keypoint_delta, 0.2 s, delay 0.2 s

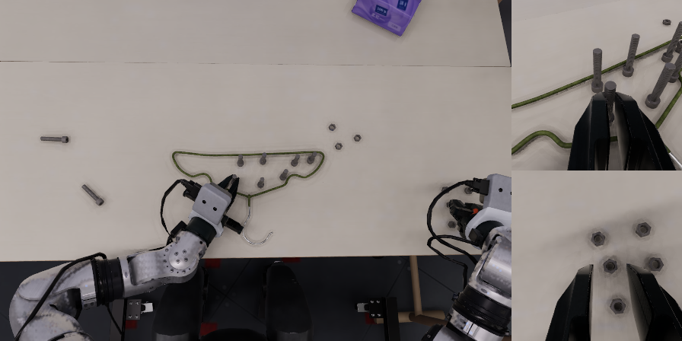R 410 675 115, 12 82 56, 98 1 -22, 25. L -9 681 157, 46 33 82, 87 -1 -49, 7. Camera 719, 5 97 25, 100 -5 0

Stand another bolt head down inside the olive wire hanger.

R500500500495500501504500500 L500502499513501493487501508
